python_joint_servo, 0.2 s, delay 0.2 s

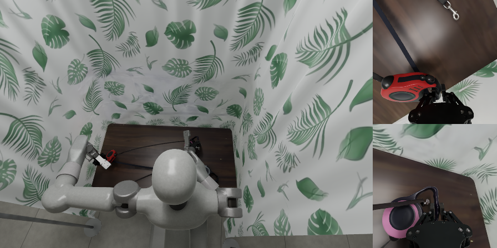R joints 9 4 -42 -95 28 57 -65, 473 -117 78, 73 -34 -59, 0 -87 50, 12. L joints -51 86 75 -79 9 -41 -65, 293 529 96, -6 -9 -99, -83 56 0, 13. Camera -143 -15 1388, 51 -1 -86, 2 -100 2
right.servo_j([0.156, 0.070, -0.726, -1.654, 0.494, 0.988, -1.131])
right.gripper.move(0.012)
left.servo_j([-0.899, 1.497, 1.300, -1.378, 0.164, -0.710, -1.134])
left.gripper.move(0.013)

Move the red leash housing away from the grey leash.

right.servo_j([0.320, 0.137, -0.808, -1.557, 0.459, 1.067, -1.044])
right.gripper.move(0.000)
left.servo_j([-0.951, 1.347, 1.273, -1.224, 0.176, -0.756, -1.214])
left.gripper.move(0.000)
